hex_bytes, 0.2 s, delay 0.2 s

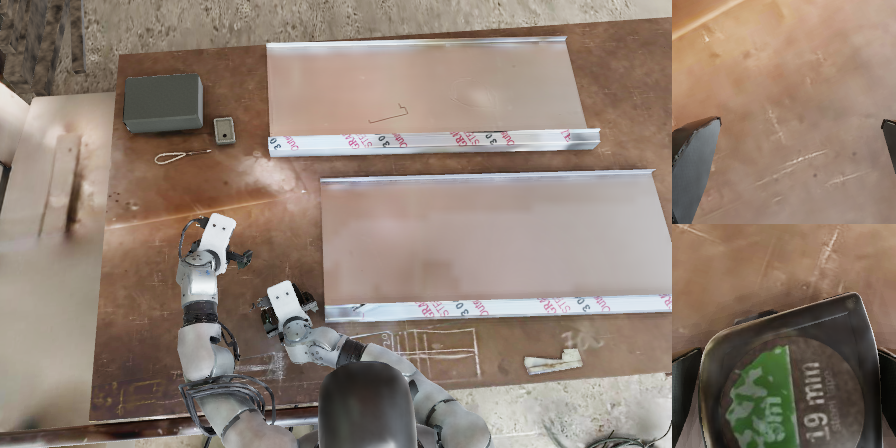R -103 1109 269, -26 72 64, 93 0 37, 82. L -217 1050 374, 22 79 57, 93 0 -36, 81. Camera 1126, 0 93 38, 100 0 0

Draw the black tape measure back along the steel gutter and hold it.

8068017FB8037FB80D0D6800800800800800800000
